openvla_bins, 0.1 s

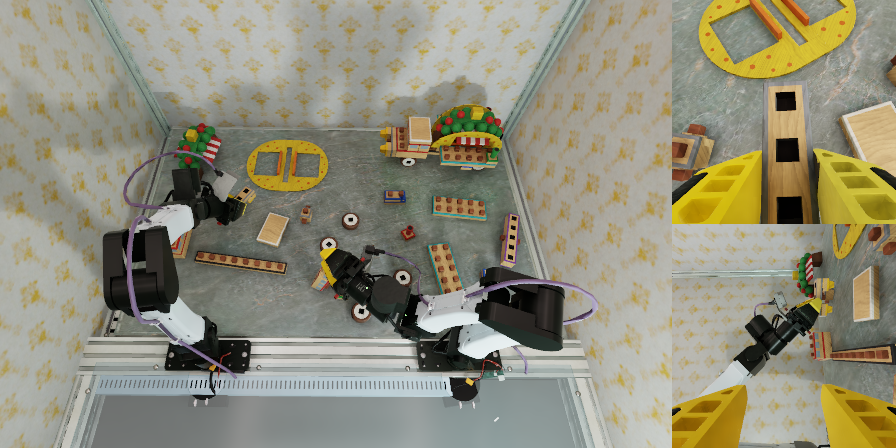R -23 81 847, -74 -57 35, 1 51 86, 49. L -279 -61 1034, 40 -17 90, 84 47 -29, 31. Camera 954, 1 -49 -87

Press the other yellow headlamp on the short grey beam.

128 128 128 128 128 128 136 128 129 131 127 128 129 0
